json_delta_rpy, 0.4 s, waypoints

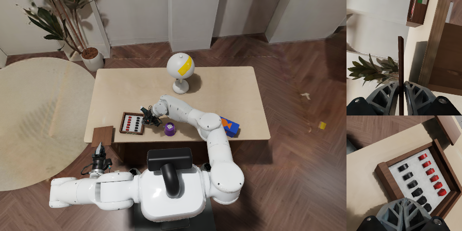R 467 156 47, -2 57 -82, 60 66 45, 0. L 348 418 23, 100 -3 -2, -2 -20 -98, 6. Camera -133 0 1251, 47 -3 -88, -6 -100 0

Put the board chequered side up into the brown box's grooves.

{"right": {"position": {"x": -1.2, "y": -0.4, "z": -3.6}, "rotation": {"roll": -0.1, "pitch": 0.1, "yaw": 0.1}}, "left": {"position": {"x": -6.9, "y": -9.8, "z": 40.7}, "rotation": {"roll": -25.8, "pitch": 2.9, "yaw": -1.0}, "grip": 0.00}}
